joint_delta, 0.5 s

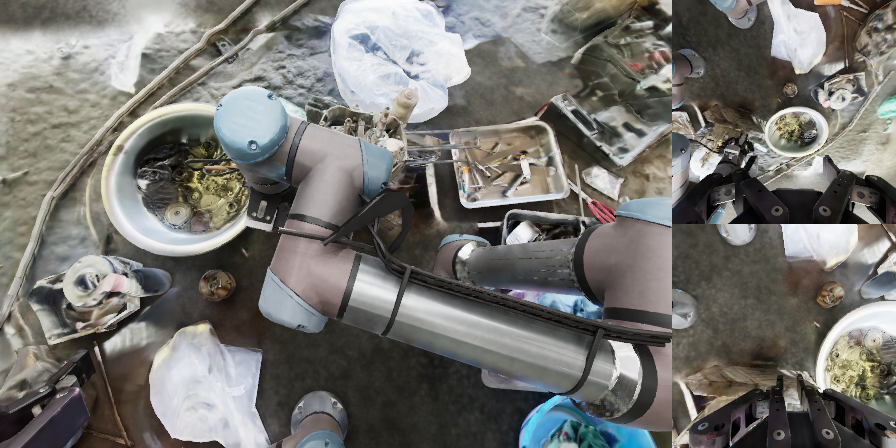R joints -24 -83 -100 -87 90 86, 445 -102 301, 1 0 -100, 82 57 0, 21. L joints 108 -109 72 -78 -98 18, 390 182 612, 38 -27 -89, 60 80 1, 87. Camera 277 -51 899, 10 -16 -98, -67 -74 5

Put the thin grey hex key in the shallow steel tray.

R362512465526499500500 L500500500500500500501
